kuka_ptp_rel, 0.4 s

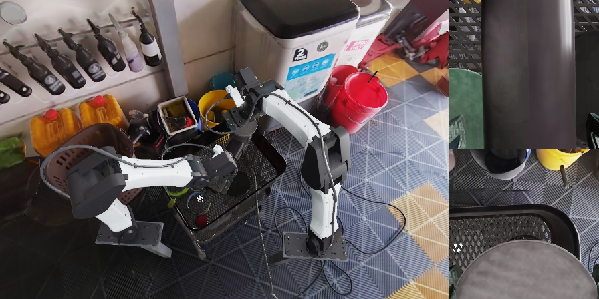R joints 34 119 107 -57 -1 -2, 402 -35 136, 29 22 -93, 59 -81 0, 98. L joints -60 94 51 -26 -15 -32, 211 35 44, 40 -18 -90, -42 -91 -1, 86. Camera -123 1 861, 48 1 -88, 7 -100 2

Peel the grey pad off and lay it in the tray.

R: PTP_REL {A1 0.00, A2 -0.23, A3 -0.07, A4 0.01, A5 -0.30, A6 -0.03}
R: GRIP(87.5)
L: PTP_REL {A1 -0.12, A2 0.15, A3 0.13, A4 0.07, A5 -0.09, A6 -0.06}
L: GRIP(26.0)
